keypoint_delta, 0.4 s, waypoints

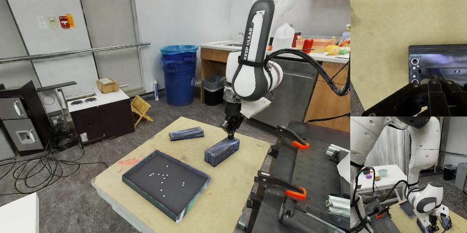R 215 441 634, 0 100 0, -78 0 -63, 3. Camera 398, -2 47 88, 100 4 0

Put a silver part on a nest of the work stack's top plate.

R500503499497500498504499503
